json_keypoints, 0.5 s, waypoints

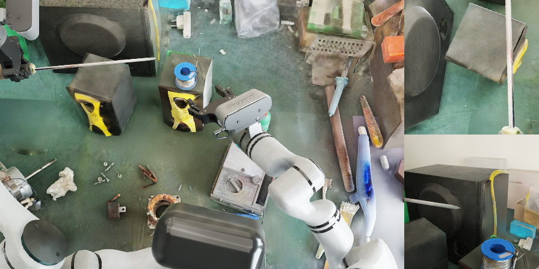R 435 67 212, 65 63 -43, 69 -72 -2, 64. L 389 448 269, 17 -2 -98, -94 -30 -16, 24. Camera -89 -41 1106, 44 10 -89, 22 -98 0
{"right": {"points": [357.6, -8.9, 263.3, 405.9, 97.4, 213.0, 464.1, 36.6, 210.9]}, "left": {"points": [367.7, 450.4, 387.3, 367.8, 441.8, 265.6, 409.4, 455.2, 272.8]}}

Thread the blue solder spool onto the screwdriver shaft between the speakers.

{"right": {"points": [405.1, 43.2, 247.1, 454.4, 148.8, 196.2, 512.7, 88.0, 196.2]}, "left": {"points": [367.6, 450.4, 387.5, 379.2, 445.3, 267.7, 397.9, 451.4, 271.0]}}
